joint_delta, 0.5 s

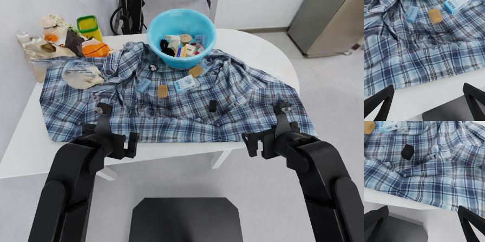R joints 16 15 -1 -123 -17 8 62, 433 -214 125, 68 19 -71, 27 -96 0, 99. L joints -16 -11 0 124 13 -5 -63, 431 205 126, 69 -15 -71, -21 -98 0, 100. Torso joints 57. Base. Camera 219 24 568, 50 0 -87, 0 -100 0

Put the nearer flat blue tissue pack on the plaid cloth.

L500500500500500500500499 B525502501
